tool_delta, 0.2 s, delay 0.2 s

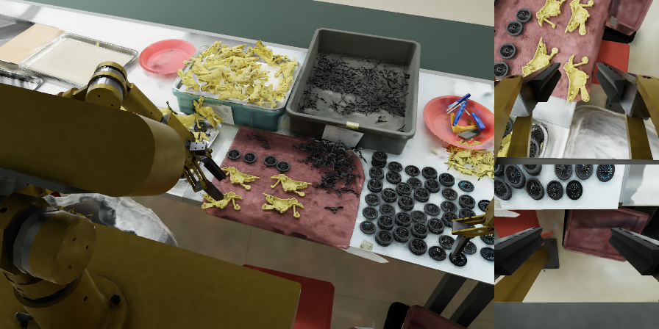R 467 761 450, 1 100 2, 95 0 -32, 91. L -70 811 691, 54 84 -3, -6 0 -100, 52. Camera 881, 0 73 69, 100 0 0

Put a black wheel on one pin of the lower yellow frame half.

R500500500500500500500 L474497531500499499499
